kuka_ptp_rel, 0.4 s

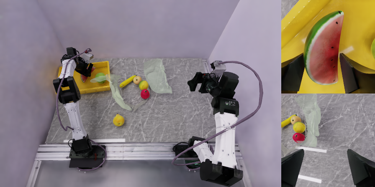R joints -14 52 63 -36 -26 0, 287 -296 314, 90 23 -37, 18 -97 -17, 84. L joints 13 142 128 -48 19 41, 561 405 52, 50 -22 -84, -51 -86 -7, 65. Camera -177 8 952, 52 -1 -85, -1 -100 1

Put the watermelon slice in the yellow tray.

R: GRIP(84.7)
L: PTP_REL {A1 -0.04, A2 0.41, A3 -1.61, A4 1.20, A5 -0.14, A6 0.37}
L: GRIP(57.4)
